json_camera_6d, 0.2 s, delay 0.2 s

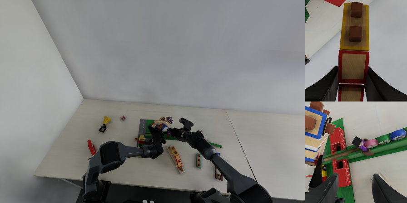R 145 206 776, -24 16 96, 88 46 14, 42. L 41 184 844, 18 -40 90, -65 -73 -19, 31. Camera 906, 3 -69 -72
{"right": {"position": [0.145, 0.206, 0.776], "rotation": [0.418, -0.873, 0.252, 0.877, 0.460, 0.139], "gripper": 0.042}, "left": {"position": [0.041, 0.184, 0.844], "rotation": [-0.736, 0.551, 0.392, -0.652, -0.733, -0.195], "gripper": 0.031}}

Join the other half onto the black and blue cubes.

{"right": {"position": [0.158, 0.270, 0.768], "rotation": [0.089, -0.941, 0.327, 0.976, 0.148, 0.161], "gripper": 0.045}, "left": {"position": [0.040, 0.187, 0.847], "rotation": [-0.741, 0.552, 0.382, -0.649, -0.735, -0.195], "gripper": 0.000}}
